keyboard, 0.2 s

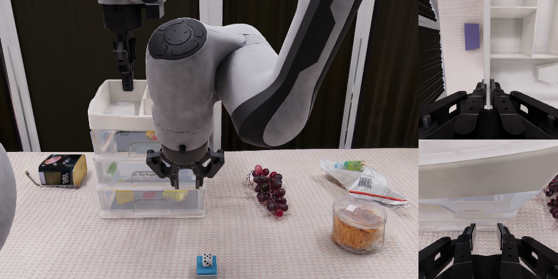R -41 353 629, -1 86 50, 100 0 2, 31. L -171 209 797, 0 100 -1, 2 -1 -100, 5. Camera 445, 0 40 92, 100 0 0

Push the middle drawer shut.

R> f1 s2 x1 L> x5
